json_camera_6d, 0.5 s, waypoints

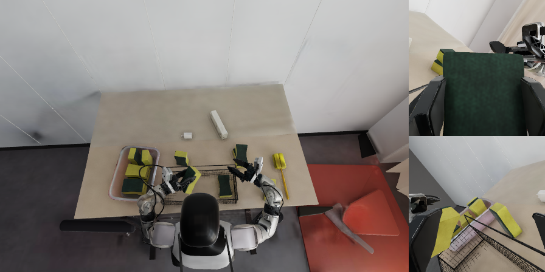R 125 123 961, -86 -48 17, 37 -34 86, 79. L -57 165 955, 84 -48 23, 45 40 -80, 52. Camera 1110, -2 -50 -86
{"right": {"position": [0.125, 0.123, 0.961], "rotation": [0.358, -0.804, -0.474, 0.370, -0.344, 0.863], "gripper": 0.079}, "left": {"position": [-0.057, 0.165, 0.955], "rotation": [-0.293, -0.780, -0.553, 0.450, 0.397, -0.800], "gripper": 0.052}}

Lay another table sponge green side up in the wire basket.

{"right": {"position": [0.166, 0.139, 0.952], "rotation": [0.122, -0.664, -0.738, 0.583, -0.554, 0.594], "gripper": 0.080}, "left": {"position": [-0.037, 0.190, 0.984], "rotation": [-0.007, -0.836, -0.549, 0.684, 0.396, -0.613], "gripper": 0.036}}
